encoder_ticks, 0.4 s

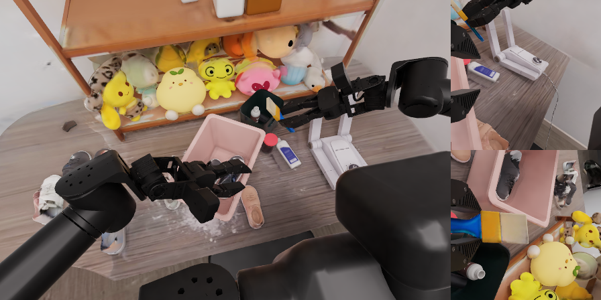R joints -81 -71 85 -124 -73 31 20, 447 -68 216, 25 75 -61, 94 -33 -1, 37. L joints -66 101 -75 -141 12 -24 -37, 253 118 250, 14 -80 -58, -54 43 -72, 44. Camera 70 200 781, 46 -9 -88, -19 -98 0
1125,1245,3010,642,1215,2405,2281,37,1298,3194,1195,445,2188,1779,1623,44

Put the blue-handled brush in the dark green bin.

1177,1388,2948,832,1216,2321,2313,0,1298,3194,1195,445,2188,1779,1623,45
